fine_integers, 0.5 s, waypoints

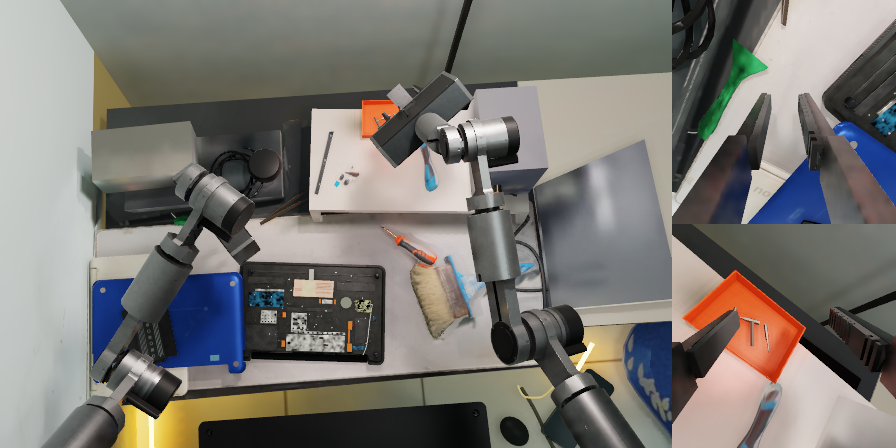R 680 -138 144, 58 9 -81, 55 -78 30, 64. L 484 175 74, 2 -3 -100, -82 -57 0, 19. Camera 159 8 1310, 26 -1 -97, -7 -100 0
68032,-13810,14445,27102,9883,9164,6366,48419,17497,7426,27641,-14525,544,1908

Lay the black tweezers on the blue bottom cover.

67793,-13881,13923,27169,9869,9060,6336,50089,15019,6416,27187,-14896,1119,2220
